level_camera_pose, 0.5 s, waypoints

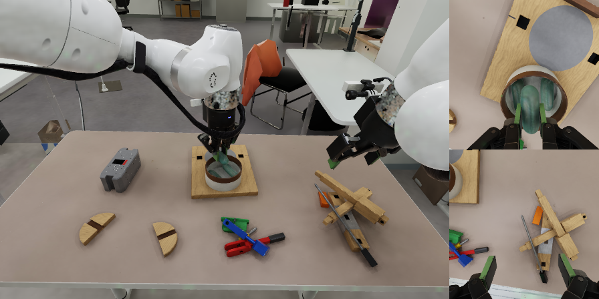R 289 351 419, -7 94 34, 98 1 18, 82. L -1 453 568, 0 100 0, 83 0 56, 25. Camera 563, 2 61 79, 100 -3 0
R572588355493594534598501518082 L500613392500600500583500556025

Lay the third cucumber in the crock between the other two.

L503613390499600500580500560000
